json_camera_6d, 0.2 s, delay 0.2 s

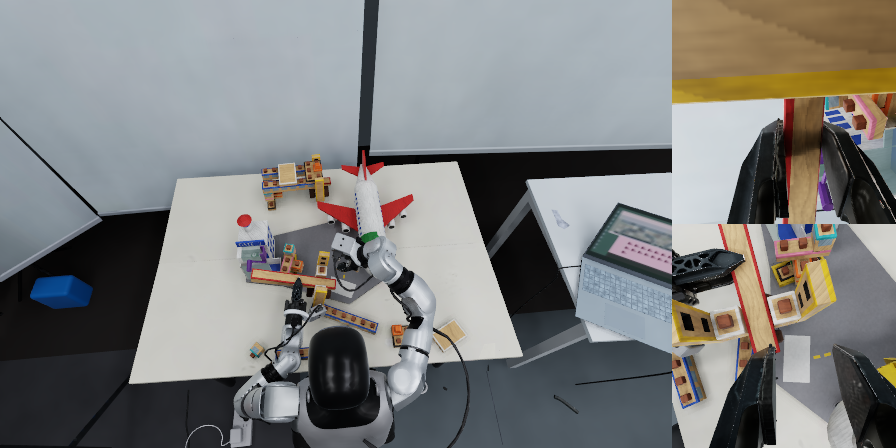R 13 108 1007, -58 25 77, 30 -81 49, 36. L -115 179 1065, 5 -84 54, -18 52 83, 22. Camera 1153, -2 -52 -85
{"right": {"position": [0.013, 0.108, 1.007], "rotation": [-0.753, -0.524, -0.398, 0.304, -0.814, 0.495], "gripper": 0.036}, "left": {"position": [-0.115, 0.179, 1.065], "rotation": [0.983, 0.133, 0.124, -0.176, 0.524, 0.833], "gripper": 0.022}}

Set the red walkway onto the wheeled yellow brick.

{"right": {"position": [0.013, 0.108, 1.007], "rotation": [-0.753, -0.524, -0.399, 0.304, -0.814, 0.495], "gripper": 0.036}, "left": {"position": [-0.069, 0.152, 1.103], "rotation": [0.988, 0.153, 0.018, -0.097, 0.524, 0.846], "gripper": 0.007}}
